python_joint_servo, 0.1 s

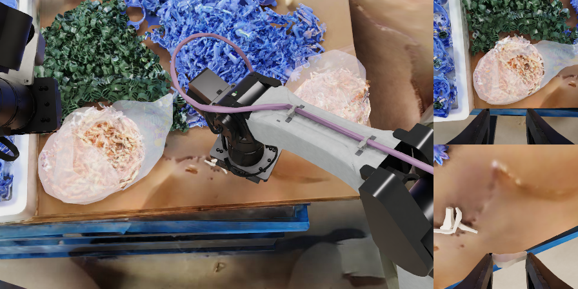R joints 46 117 86 -63 0 72, 254 -45 61, -4 -4 -100, -44 -90 5, 25. L joints -16 76 83 -76 -6 -19, 274 250 259, 37 1 -93, 6 -100 2, 29. Camera -3 1 854, 36 0 -93, 1 -100 0
right.servo_j([0.805, 2.039, 1.502, -1.092, -0.002, 1.264])
right.gripper.move(0.025)
left.servo_j([-0.286, 1.330, 1.450, -1.325, -0.110, -0.326])
left.gripper.move(0.029)

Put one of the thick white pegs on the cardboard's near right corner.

right.servo_j([0.743, 1.913, 1.380, -1.050, -0.003, 1.137])
right.gripper.move(0.018)
left.servo_j([-0.388, 1.388, 1.431, -1.311, -0.158, -0.528])
left.gripper.move(0.028)
